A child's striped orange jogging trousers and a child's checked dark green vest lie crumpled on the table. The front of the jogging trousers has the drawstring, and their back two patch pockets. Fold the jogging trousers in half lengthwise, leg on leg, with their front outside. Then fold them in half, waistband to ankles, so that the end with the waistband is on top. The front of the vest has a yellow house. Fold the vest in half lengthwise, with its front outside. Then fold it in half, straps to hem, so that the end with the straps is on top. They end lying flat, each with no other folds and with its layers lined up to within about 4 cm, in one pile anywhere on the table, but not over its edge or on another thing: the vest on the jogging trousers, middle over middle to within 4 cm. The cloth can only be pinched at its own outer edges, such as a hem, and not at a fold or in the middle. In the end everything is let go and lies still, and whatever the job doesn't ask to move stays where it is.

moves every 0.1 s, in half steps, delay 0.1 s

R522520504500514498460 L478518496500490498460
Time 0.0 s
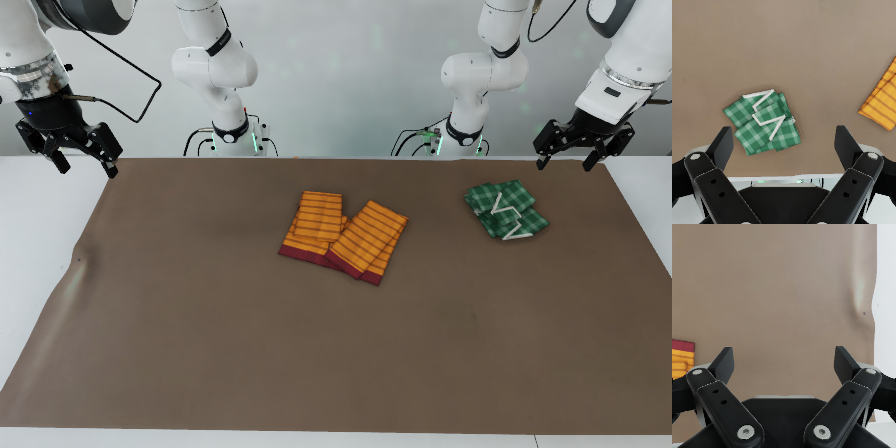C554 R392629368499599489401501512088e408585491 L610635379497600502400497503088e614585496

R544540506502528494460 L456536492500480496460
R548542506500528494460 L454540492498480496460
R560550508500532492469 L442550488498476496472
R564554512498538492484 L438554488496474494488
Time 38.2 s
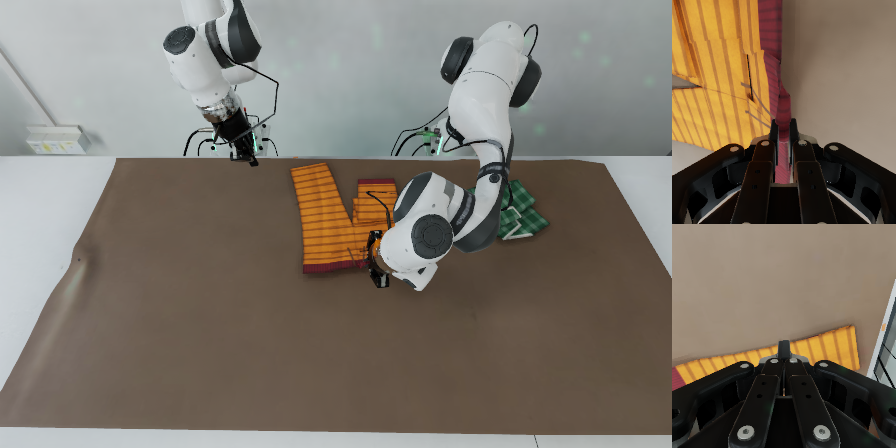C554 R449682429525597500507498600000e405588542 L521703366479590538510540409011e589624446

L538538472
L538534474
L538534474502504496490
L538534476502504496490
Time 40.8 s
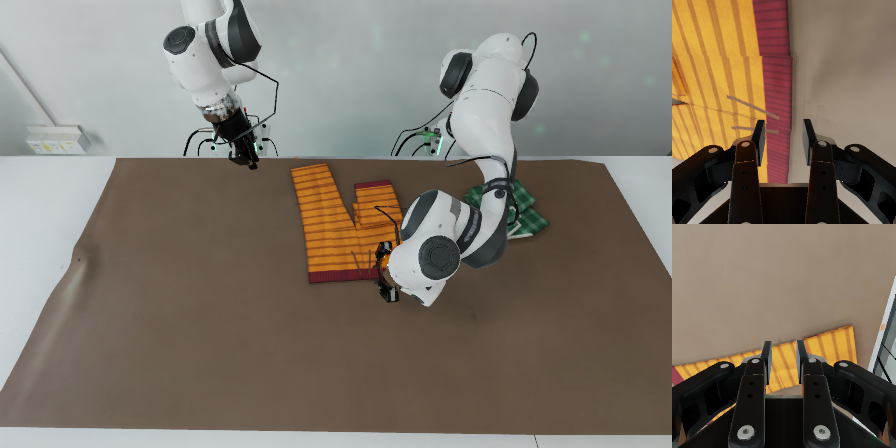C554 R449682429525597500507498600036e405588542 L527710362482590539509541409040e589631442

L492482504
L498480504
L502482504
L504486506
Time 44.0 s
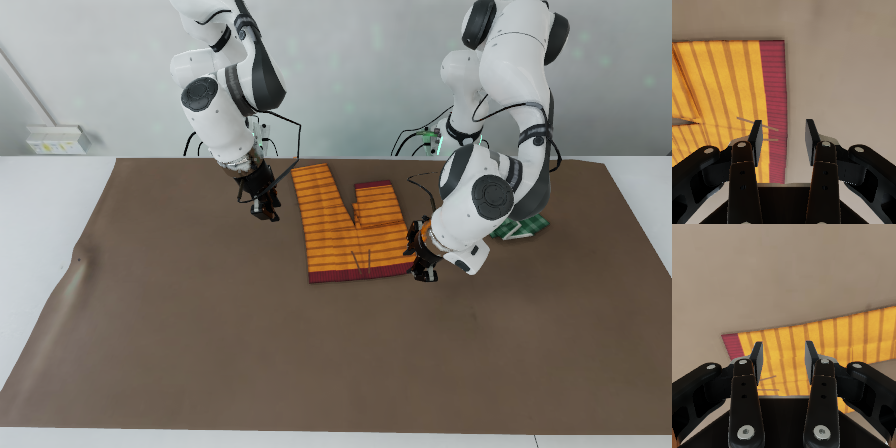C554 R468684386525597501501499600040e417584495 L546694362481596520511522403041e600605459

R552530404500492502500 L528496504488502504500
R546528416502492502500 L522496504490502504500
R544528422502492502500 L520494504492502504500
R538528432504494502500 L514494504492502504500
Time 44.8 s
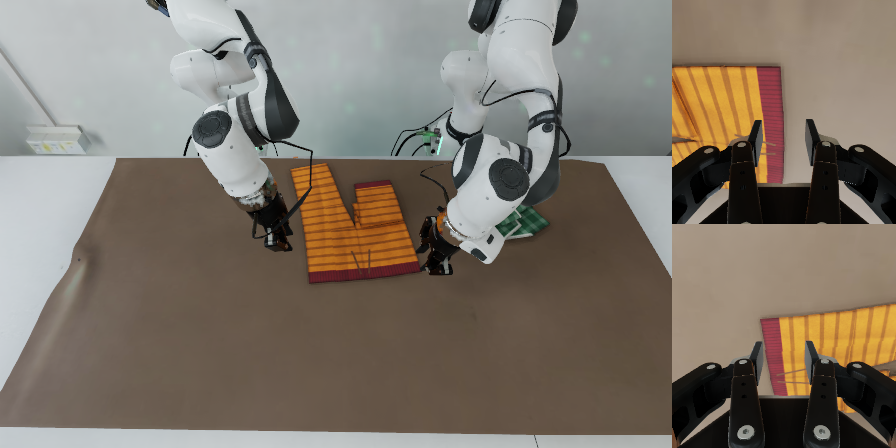C554 R476686368525597501498500600040e422590479 L553694364480597513511516402041e603600465

R524522468 L500492496
R524522472 L498492496
R524522472502496504500 L496492494496502504500
R522522474 L496494494496502504500
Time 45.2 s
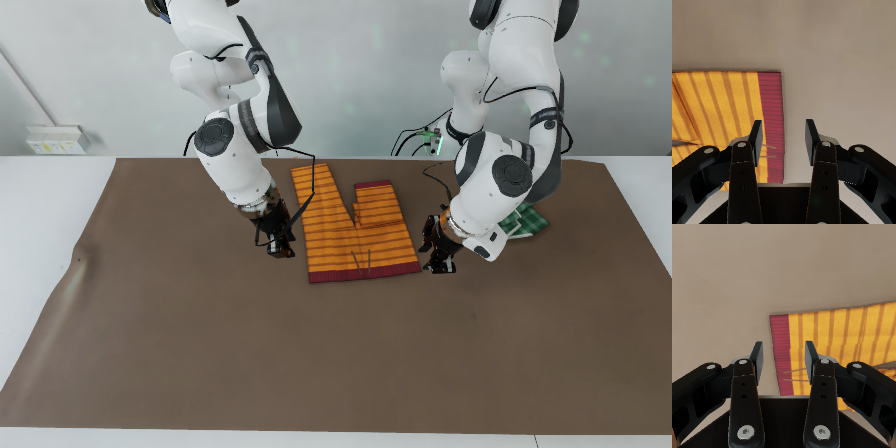C554 R478686365525597501497500600040e423592476 L554694364481597512512515402041e603599466

R522522478 L496494494
R518522484 L494492494
R516522488 L492492492
R514522490 L490492492
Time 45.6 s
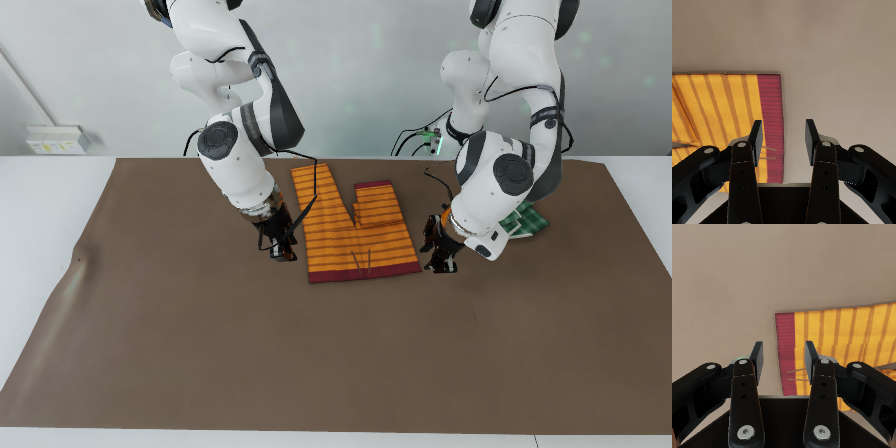C554 R478686364525597501496500600040e423593474 L555695364481597512512514402041e603598467

R514520492 L490492492
R512520492 L490492492
R512518492 L490492492
R508514494 L490494494
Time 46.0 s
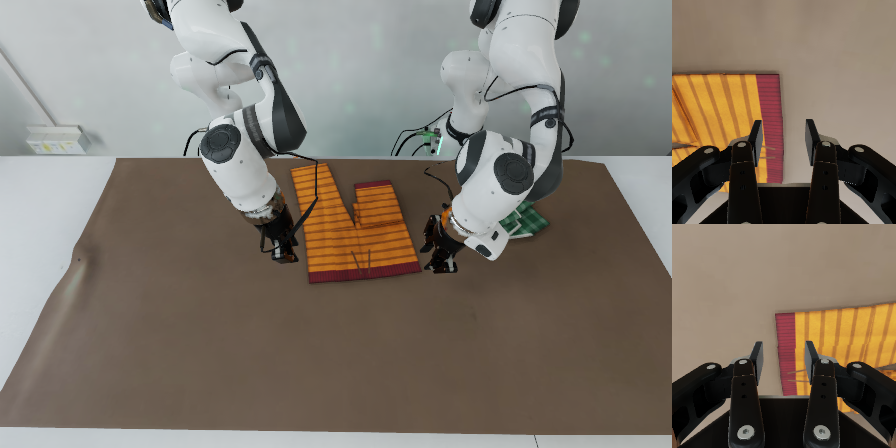C554 R479688363524597502496499600040e424594473 L555694364480597511511514402041e603598467

R504508496 L492496496
L494496496
R498496502 L496498496
R498494502 L496498496
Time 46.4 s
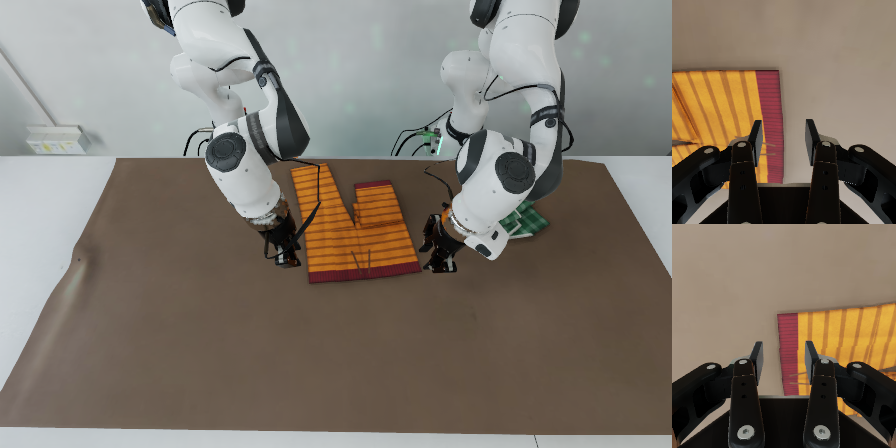C554 R480690362524597502496499600040e425595471 L554694364479597511510513401041e603598467

R498496504 L498500496
R498496504
R498498504
R498498504
R498498504
R498498504
R498498504
R498498504
R498498504
R498498504
R498498504
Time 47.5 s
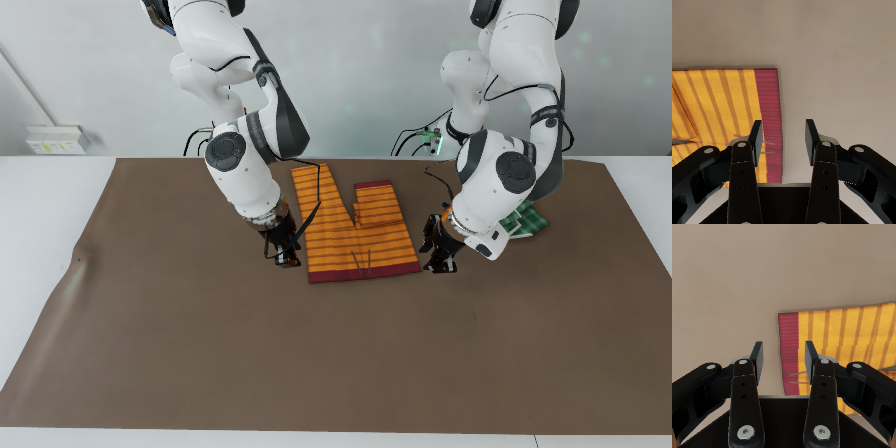C554 R480689362524597502496499600040e425595471 L554693363479597511510513401041e603598467

R498498504
R498498504
R498500504
R498500504
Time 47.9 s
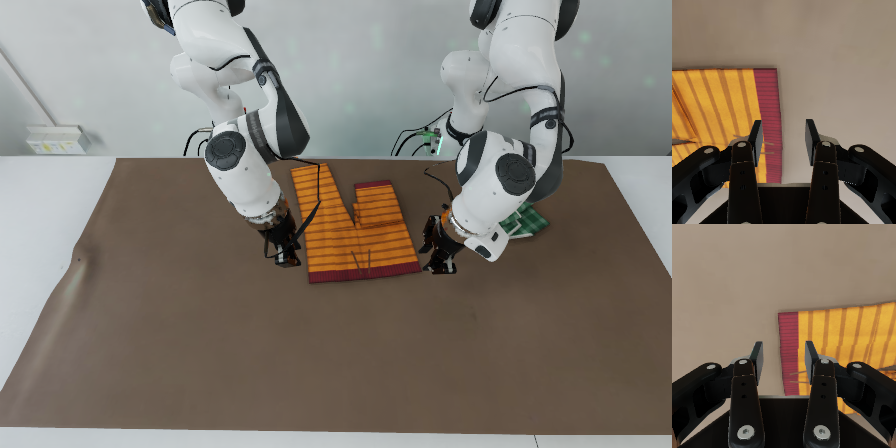C554 R480689362524597502496499600040e424595471 L554694363479597511510514401041e603599466

R498502504
R498502504
hold
hold
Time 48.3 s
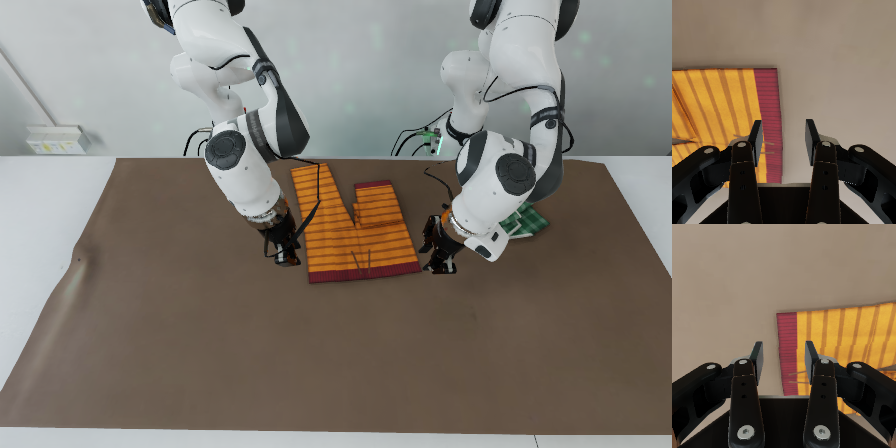C554 R480689363524597502496499600040e424595471 L554694363479597511510514401041e603599466

hold
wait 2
R520512498498500502500 L490508508496498486500
R540524500498498508500 L480518514492496472500
R560536500498498510500 L472526518490496458500
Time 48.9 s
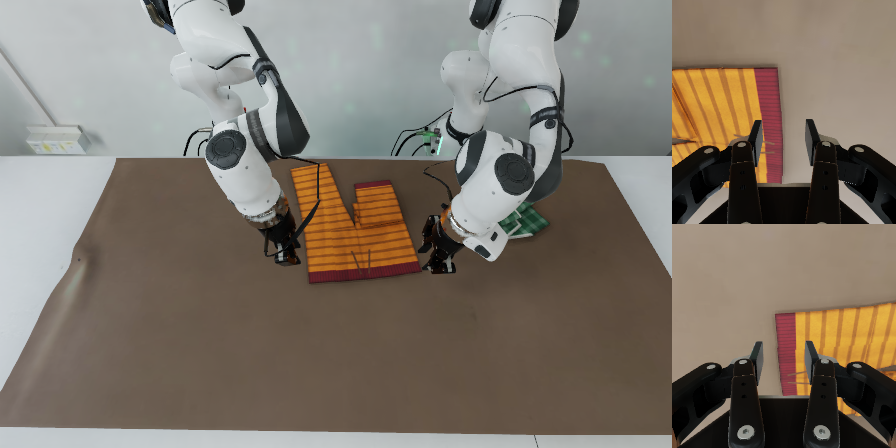C554 R482690365521598503495498600040e426595471 L552694364485598511512512401041e601599467

R576546496496496512500 L466532520486494450500
R584560490496496510500 L466540518486494454500
R586572482496496510500 L470544516486494458500
R574566476498498506500 L484538508488496466500
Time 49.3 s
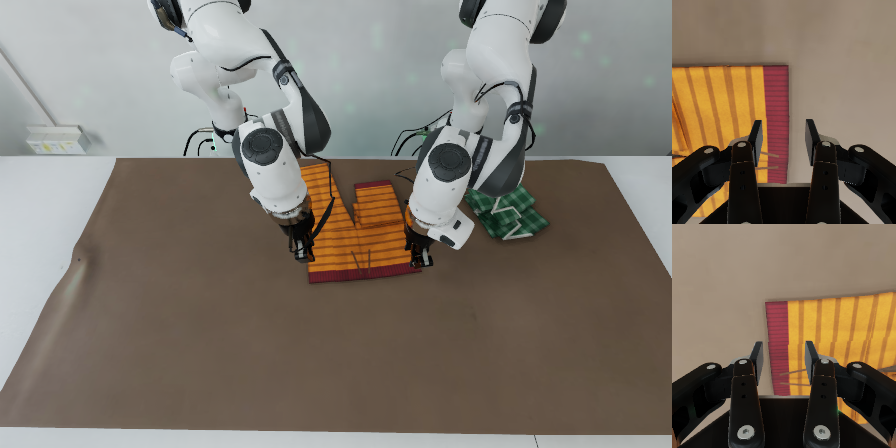C554 R490695368515599502493499600040e429596471 L545699369503600506515506401041e596600467

R562574470 L494548500490496476500
R550576466 L500552494492496484500
R538570466 L504546490492498490500
R530566468 L506548486492498494500
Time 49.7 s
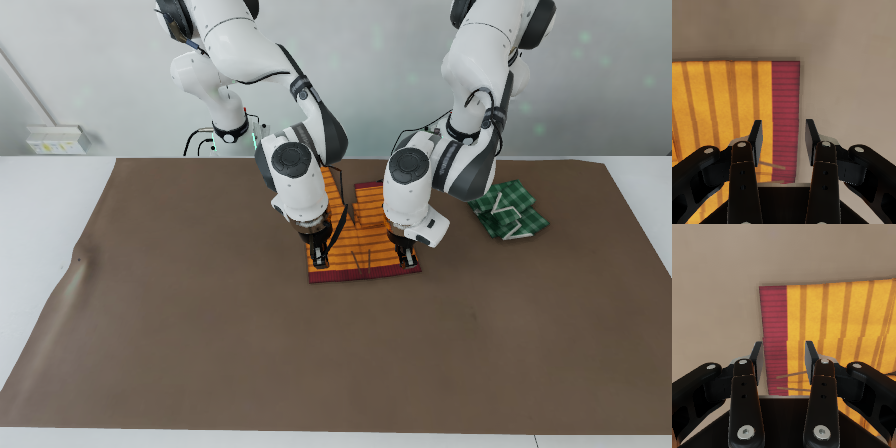C554 R497705368514599502493499600040e433600467 L542707371511599506517504401041e592602465

R524558470 L508546486492500494500
R522552470 L508542490492500494500
R520540472 L508532492490500494500
R520538474 L508526492490500494500
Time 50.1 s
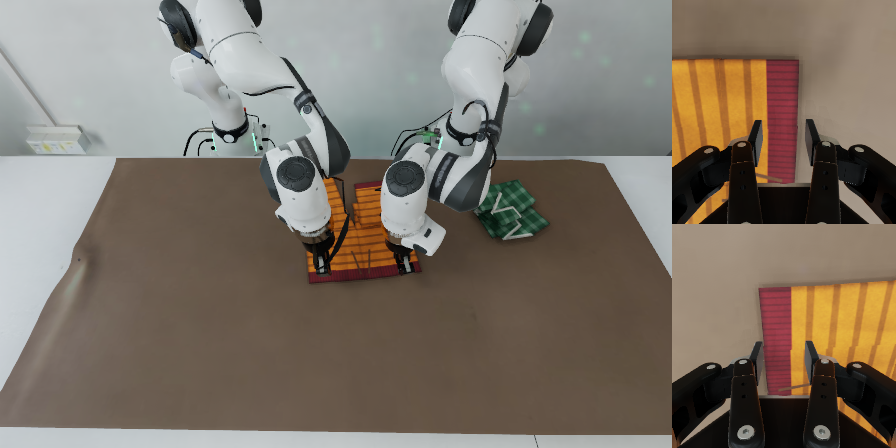C554 R497710367514599502493499600040e434602465 L542712370512599506517504401041e591604463

R520534476 L508522494490500494500
R518534476 L510522494490500494500
R518536476 L510524494492500496500
R516538476 L508526494492500496500
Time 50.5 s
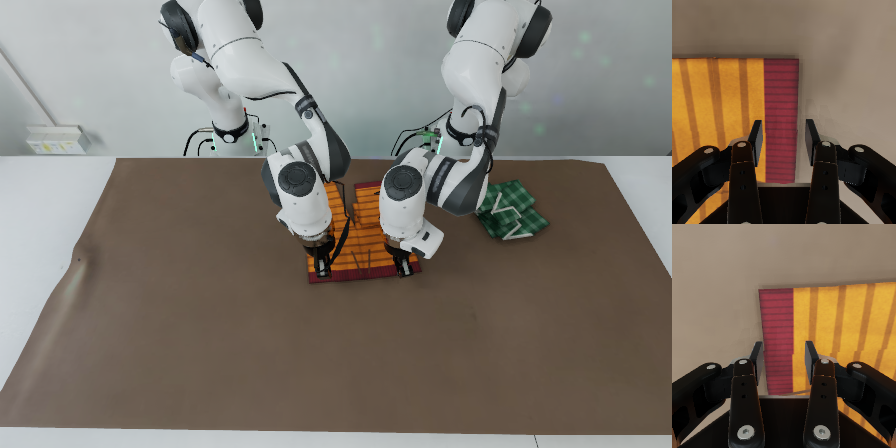C554 R498713367514599502493499600040e434603463 L542715370512599506517504401041e591605463

R516540478 L508526494492500496500
R516534478 L508520494492500496500
R516528480 L508514494492500496500
R516522480 L508508494492500496500
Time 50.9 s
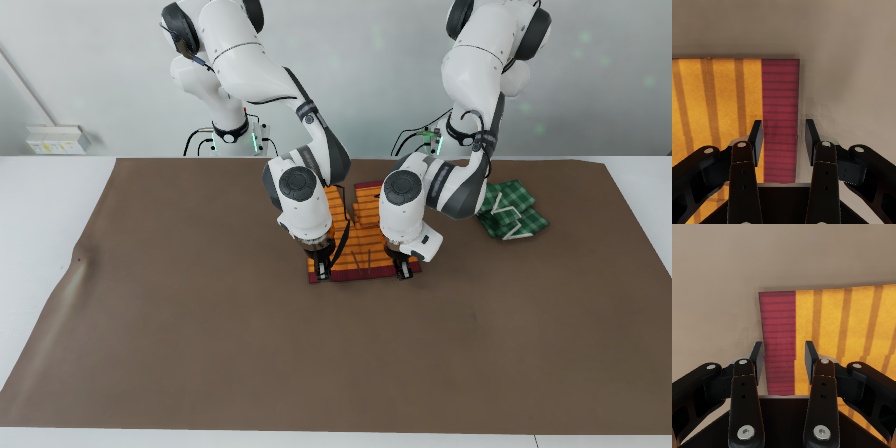C554 R498715367514599502493499600040e435604463 L542717370512599506517504402041e591605462

R516520480 L508504494492500496500
R516518480 L506502496492500496500
R516518480 L504500500494500496500
R514518482 L504498502
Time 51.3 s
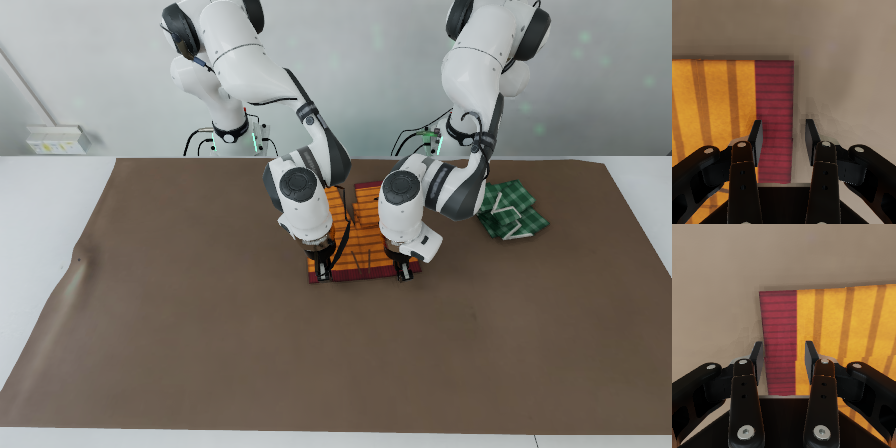C554 R499716366514599502493499600040e435605462 L543718369513599502517500401041e590605462

R510512482 L504496504
R506506486 L504496504
R504500490 L506496506
R500496496 L504496504
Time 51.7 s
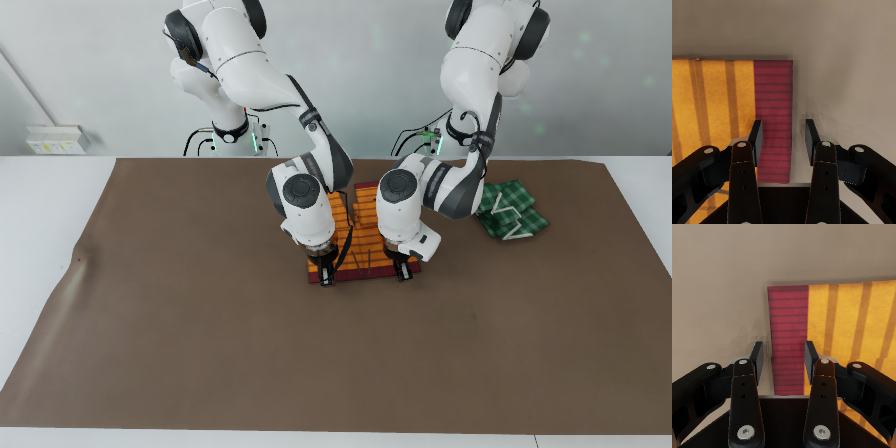C554 R500718364514599501493500600040e436606460 L543718369514599502517499401041e590605462

R498496502 L502496504
R496496504
R496498506
R496498506
